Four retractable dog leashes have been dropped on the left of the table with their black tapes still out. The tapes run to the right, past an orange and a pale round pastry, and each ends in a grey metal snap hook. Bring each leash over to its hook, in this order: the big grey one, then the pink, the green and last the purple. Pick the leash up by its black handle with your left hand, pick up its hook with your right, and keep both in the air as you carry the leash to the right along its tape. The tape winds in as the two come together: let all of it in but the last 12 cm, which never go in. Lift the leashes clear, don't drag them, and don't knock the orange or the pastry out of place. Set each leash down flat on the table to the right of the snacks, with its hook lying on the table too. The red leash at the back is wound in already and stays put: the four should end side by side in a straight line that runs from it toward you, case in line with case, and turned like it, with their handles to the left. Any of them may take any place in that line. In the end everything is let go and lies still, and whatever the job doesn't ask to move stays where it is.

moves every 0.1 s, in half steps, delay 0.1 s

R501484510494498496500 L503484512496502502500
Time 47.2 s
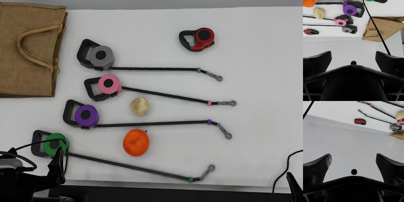C567 R568633271482540590404511476100 L426642285499551586400499500100

R499470520488496493500 L507466524492506502500
R496448546477490487500 L513440555488510505500
R495434568471486481500 L518420581486514507500
R494442580471486481500 L519426593488514505500
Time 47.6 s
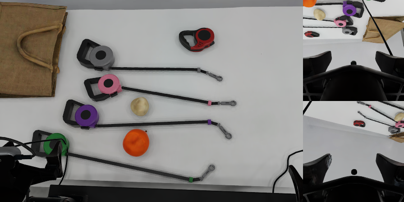C567 R567626277480550584405512471100 L427635291501559581400496503100

R494456582475486481500 L517442593490512505500
R494470578477488481500 L515456589492510502500
R495482556483490487500 L511468566494508500500
R493490558483492487500 L509474568496508500500
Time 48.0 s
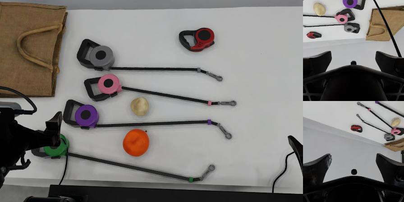C567 R566620288479561577408515463100 L429628304503564577401494509100

R491496569483490487500 L508480576494508500500
R488496581481488485500 L509480590494508500500
R491498563485490489500 L506482570496506498500
R489504563485492489500 L504490572496504498500
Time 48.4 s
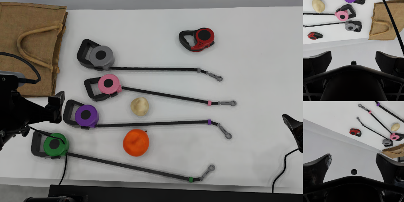C567 R564619299480569569411517457100 L430626315506568573401493514100

R485510569485490489500 L504496578496504498500
R484514581481488487500 L503500592496506500500
R489514563487490489500 L502498572
R487520561487490489460 L502502572498504498460
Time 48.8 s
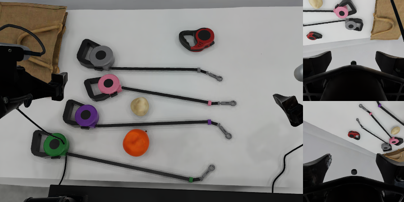C567 R561621312480577561414516451100 L430627328508572569402493518100

R483528565485490487460 L500510578496504498460
R480530577485488487460 L500512588496504498460
R485524559487490489464 L500510570498502498470
R485530557487490489477 L497516568498502498482
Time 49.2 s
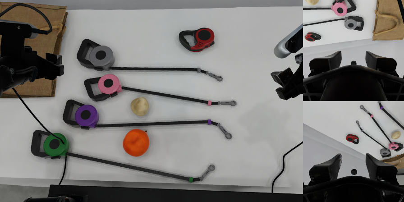C567 R559625322481582554417517446046 L430629338509574566402494520048

R483538559487490489491 L496522572496502498494
R479548567485488487500 L496528582496502498500
R485538551490490491500 L497522564
R483540551490490491500 L497524562498502498500
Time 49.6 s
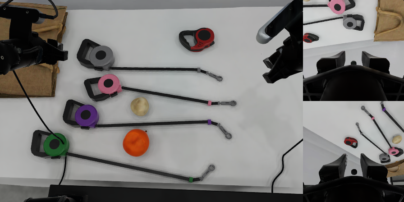C567 R556631331483587547421516441030 L430634349510577563403495522037

R481546553490488491500 L495530566
R477554561487488489500 L494538576498502498500
R484544545490490491500 L495530560
R484548543490490491500 L495532558498502498500
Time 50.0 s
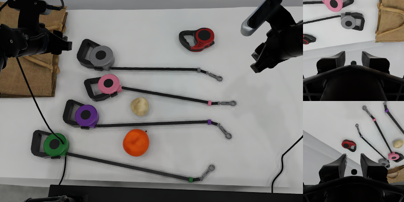C567 R553638340484590540424515436030 L429641359511579560403495524037

R482554543489488489500 L493538560498502498500
R478566549487488489500 L491548569498502498500
R484554537490490491500 L493538554
R484556533490490491500 L493540552498500498500
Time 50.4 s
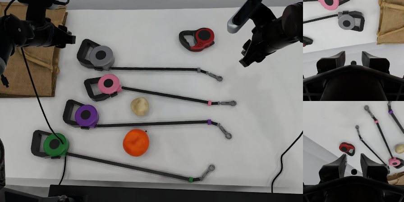C567 R550647347486593534428514432030 L428648367512581557403496525037

R482560535490490491500 L493544554
R480570539487488489500 L491554561498500498500
R485558529490490491500 L492542546
R485560525490490491500 L492544544498500498500
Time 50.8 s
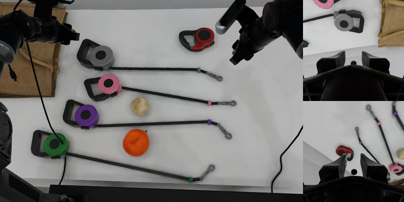C567 R547658353488595528432512428030 L427657375512583555404497527037

R483566523490488491500 L490548547
R481576527488488491500 L491560553498500498500
R487562519490490493500 L492548540
R487562517492490492500 L492550536
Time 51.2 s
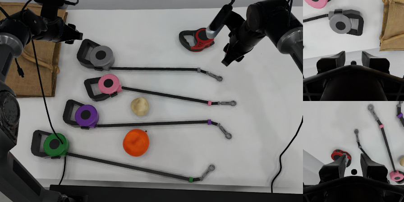C567 R543670358490597520436509424030 L426668382513585551404498528037

R487568517492488492500 L490554539500500498500
R483580521490488491500 L488564545500500498500
R487564517492490492500 L490550535
R487564513492490492500 L492552532500498498500
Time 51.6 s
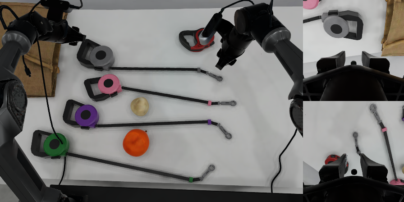C567 R542680360492599515439507421030 L425677386514586550404499529037

R487566511492488492500 L490554533500498498500
R486570509492488492500 L490556533500498498500
R490560505492490492500 L491548526
R492550502494492492500 L491538522500498498500
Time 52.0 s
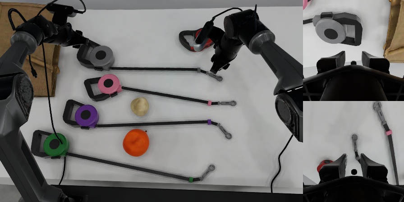C567 R539691361494599510443505418030 L424687389514587548404500529037

R494540504496492494500 L493530520
R496536502496492494500 L493526518
R496530500496494496500 L493522516502498498500
R498520500498494496500 L495514512
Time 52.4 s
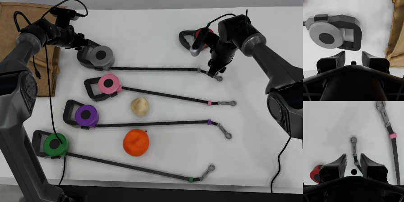C567 R538698362496600507445504417030 L424693391514587547404500529037

R498516500498494496500 L495510512
R498516500498494496500 L495510512
R498518500498494496500 L495512512502498500500
R498516498498496496500 L495508510
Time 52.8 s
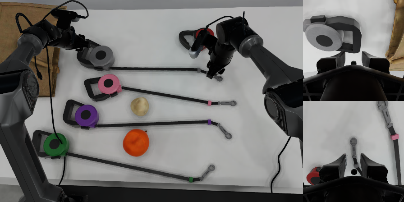C567 R538700362496600506446503416030 L423695392514587546404500529037

R498516498498496496500 L495508510
R498516500498496496500 L495508510
R498512500 L494506508
R500506500 L494502508
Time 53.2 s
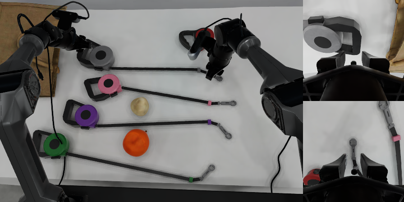C567 R538703362497600505446503416030 L423697392514588546404501529037

L494498508
L494498508
L494498506
L496498506
L496498506
L498498504
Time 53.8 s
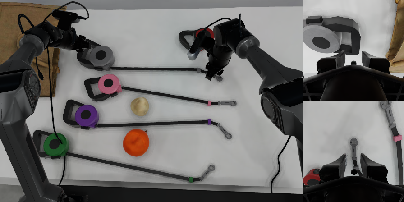C567 R538703363498600506447504415030 L423698393514587547404500529037

hold
hold
hold
hold
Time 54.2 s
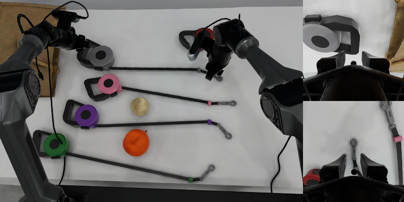C567 R538703362498600505448503415030 L423698394514587547404500528037

hold
R498508500 L498512502
R494516502496500500500 L496524504
R494526502 L496536502
R496530500 L496542500
R498528498 L498538500
R498524500 L500536498
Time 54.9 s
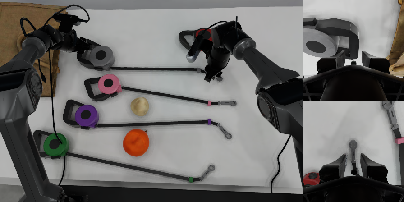C567 R537707362499600503448502415030 L422703394514587548404500528037

R498520500 L500532496
R496520502 L500528496
R496518502 L502526494
R496518500 L502522494
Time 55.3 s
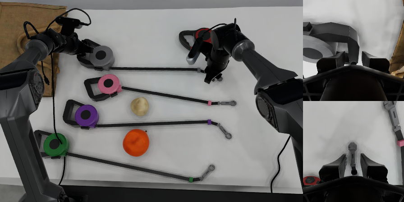C567 R538710362499600502448501415030 L422707395514587548404500528037

R498516500 L502522494
R498514500 L502524494
R498512500 L502520492
R498510498 L500512492
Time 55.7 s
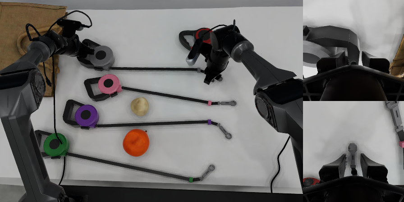C567 R537711362499600502448502415030 L422709395514587548404500528037

R498508498 L500504492
R498508500502500500470 L502502492496500498464
R498506500502500500470 L502502492496500498464
R498506500502500500484 L502502492496500498478
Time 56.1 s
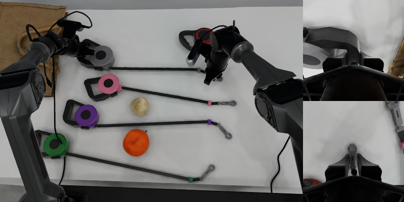C567 R537712362499600503448502415012 L422710395514587548404500528022

R498504500500500500492 L502502492496500500480
R500504500500500500492 L502502492496500500479
R500504500500500500492 L502502492496500500480
L502502494
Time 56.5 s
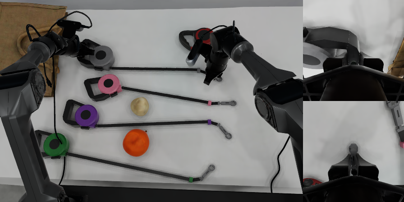C567 R537712362499600503448502415008 L422710395514587548404500527022

L502502494
L500502496
hold
hold
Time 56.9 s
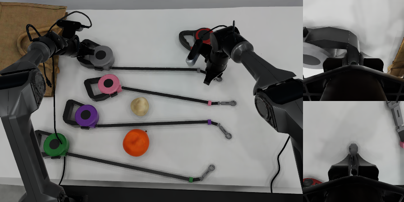C567 R537712362499600503448502415008 L422710394514587548404500527022

hold
hold
hold
R500490498 L500484498
R500476498 L502466498
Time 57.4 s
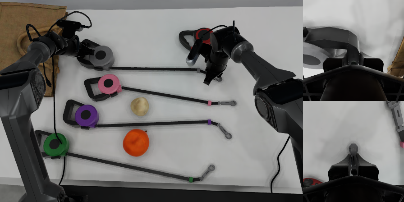C567 R537712362499600503448502415008 L422710394514587547404500527022

R500462500 L504448500
R504448500 L508432504
R516440501500496500492 L532424508508490498490
R528434505500494500492 L560422507510486495490
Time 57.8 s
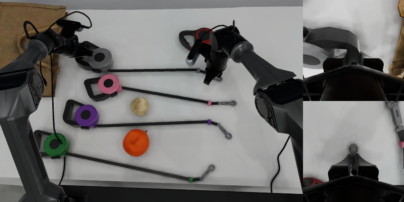C567 R537710362499600503448502414008 L422707391514590542405500530022

R528442505500492500492 L564438507510486495490
R538452504500490500492 L576450506510484497490
R544460504500488500492 L578458504512480497490
R550462503498486500492 L586456504514476497490
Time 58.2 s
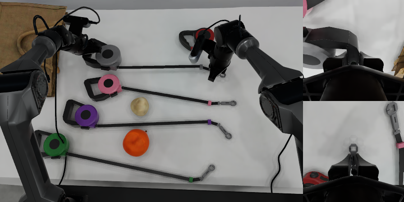C567 R541705363499600503454503411008 L433701388510590542403500524022

R538466504500490500492 L565458511514482497490
R538468504500490500492 L567460511514480495490
R540468502498486498492 L572460506516478495490
R546470504498482498492 L586460502516474495490
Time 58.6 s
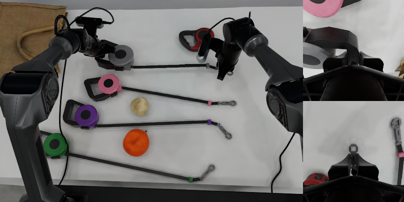C567 R545704363499600503460503408008 L442700385505591542401498516022

R538470502500488500492 L573462508516482493490
R538468504500488500492 L575464508516480493490
R540470504500486500492 L580464504514478491490
R546470504500482500492 L592466497514474493490
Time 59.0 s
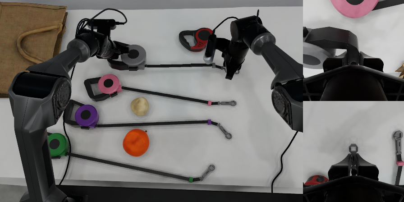C567 R550704364499600502468502405008 L452699383499590544400496506022

R538472504500486500492 L576468500512482493490
R538472504500486500492 L578470500512482491490
R540472504500486500492 L582472500512480491490
R544474504500482498492 L592474495510476492490
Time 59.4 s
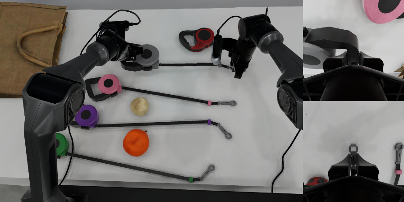C567 R556704364499600502476502403008 L462698380493589545400495495022

R536474502500488500492 L578480498510484492490
R536474502498488500492 L582484496508484492490
R540474502498488500492 L586486496508482492490
R546474502498486500492 L596486493508480494490
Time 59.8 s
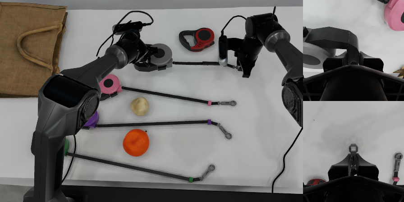C567 R560704365499600502484502401008 L473697378488588545401494485022

R538474502500490500492 L580484496508486492490
R536476502500490500492 L582486494508488492490
R538478502500490500492 L586488496508488492490
R544480504500490500492 L596490493508486492490
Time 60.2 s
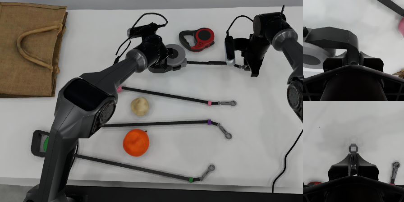C567 R565704365499600502491501400008 L484697375484588545403494477022

R536480502500494500492 L580488494506492492490
R536486502 L582492496506494492490
R536490504 L586498498506496492490
R540494504 L596502495506496492490
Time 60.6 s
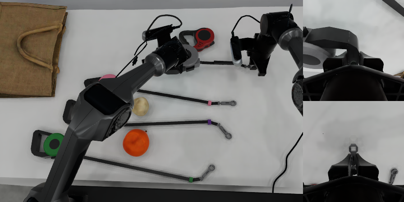C567 R571704365499600502495501400008 L496699375481587546404494473022

R534494502 L578498492503498490490
R526500503 L568506493503500490490
R520504503 L558510497503498490490
R518506503 L554512501503498490490
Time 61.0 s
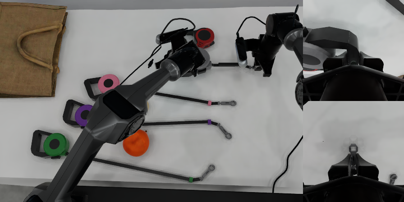C567 R574706365499600500495500400008 L504702373480587546404493472022

R514506503 L544512500503498490490
R510506501 L534510500503500490490
R508502502 L528502503505500490490
R508502500 L524500505505500490490
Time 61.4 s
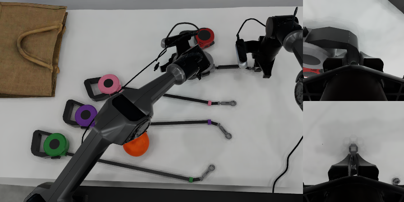C567 R575709366499600501495501400008 L506707372480587545404492472022

R508500500 L526498505505500490490
R508498500 L526498507505502490490
R506500500 L526504507505502490490
R506500500 L526508505505502490490
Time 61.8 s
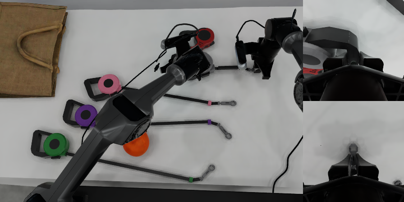C567 R575710366499600501495501400008 L506707372479587545405492471022

R506500500 L526510505505502490490
R508498500 L524512505506502492490
R508494500 L522510503504504492490
R506494500 L522510503504504494490
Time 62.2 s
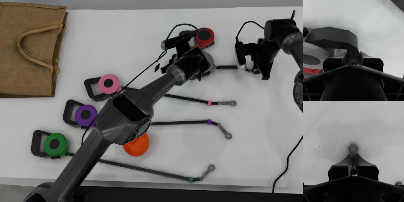C567 R575712366499600501495501400008 L507708372481587546405495470022

R506494500 L520508503504504494490
R506494500 L520508501504504494490
R508494500 L520508501504504494490
R506494500 L520508501504504494490
R506494500 L518506499
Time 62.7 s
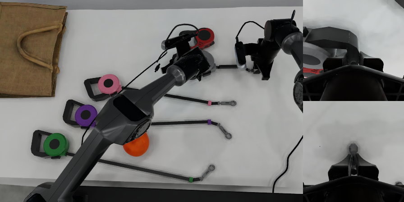C567 R575712366499600501495501400008 L508708373482587547405496470022

R506494500 L514504497
R504494502 L510502495
R500496502 L506502496
R496496502 L502500498
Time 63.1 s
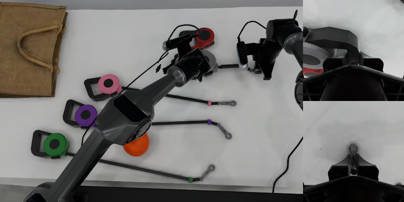C567 R576712366499600501494501400008 L509709373484586548404498471022

R494496502 L502500498
R494496502
R496496502
R496496502
R498496502
R498496502
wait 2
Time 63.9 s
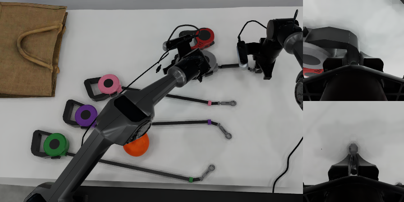C567 R576711366499600502494502400008 L510709373484586548404499471022

R500500498498498500514 L500500498498500502516
R500500498498498500509 L500500498498500502516
R500500498500498500506 L500500498498500500513
R500504498 L492498502
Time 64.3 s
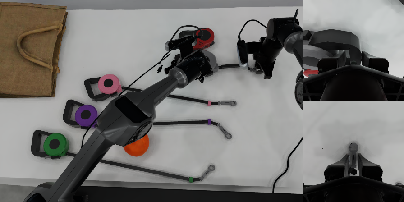C567 R576711366499600502495502400017 L512709372485586548403497475036

R500504498 L488498507500492498500
R500504498 L488498507500492498500
R500484498 L490478506500494498500
R500464498 L492460504
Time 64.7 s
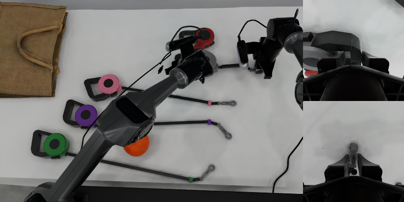C567 R576711366499600502495501400017 L511709372485587548404497474036

R498444498500500500513 L492442504
R498434496498500500513 L496426504
R487446489498500500507 L472438497502500498495
R479462481 L445458491498500498495
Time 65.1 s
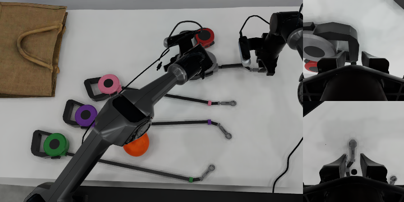C567 R576702366499600501495501400029 L509701372484587547404497472034

R469480472 L423478486496498498500
R462494464 L417488490496498494500
R460498466 L417490488498498492500
R473498483 L448488497500500494500
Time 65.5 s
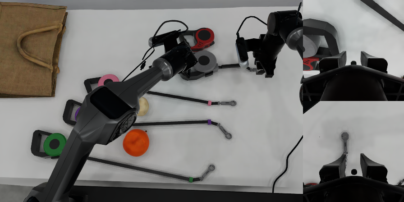C567 R571700360500600498497498400029 L495699368483589541405495470032

R473498485 L450488495500498492500
R471498481 L441490491498498492500
R467498474 L427492484494498492500
R473500481 L445494491496500494500
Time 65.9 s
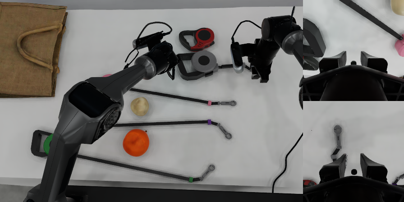C567 R567699356500600499497499400029 L484699365484591538406497467032

R473500481 L445494491496500494500
R471500479 L439494487496500494500
R465500474502504500500 L427494484494500492500
R471498483 L445494491496500494500
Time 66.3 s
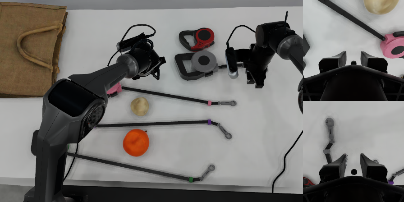C567 R563699351500600499497499400029 L473699363485593534406497466032

R471500481 L445494491496500494500
R471500479 L439494487494500494500
R467500474500502500500 L427494482492500492500
R473500481 L443494489496500494500
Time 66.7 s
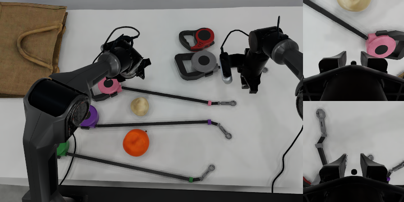C567 R559699348500600498497498400029 L464699360486595529407497465032

R473502481 L443496489496500494500
R471504477 L439496487496500494500
R465504472 L427498484494500494500
R473502479 L445496489
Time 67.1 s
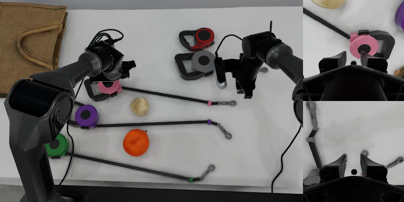C567 R554700343501600497497497400029 L451699357488596523407497463032

R473506481 L443498489498500496500
R473508481 L443498489498500496500
R471508479 L441500487
R473506483 L449498491500500496500
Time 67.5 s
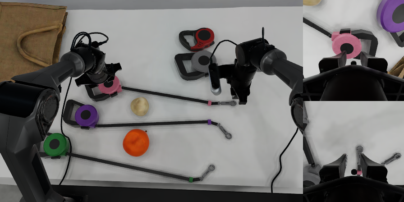C567 R551701340501600497497497400029 L442699355488597520408497461032

R477508487 L460500494
R481510489 L468498498500500496500
R484510491 L474500497
R486508493 L478498497
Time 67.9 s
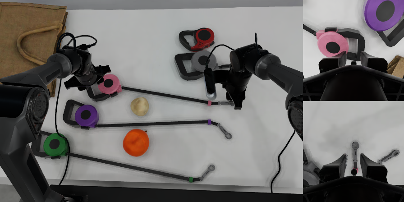C567 R548702337501600497497498400029 L435700353490598518408497461032

R490504497 L484498499
R490506497 L488498501
R490510497 L488500501
R490512497 L488500501
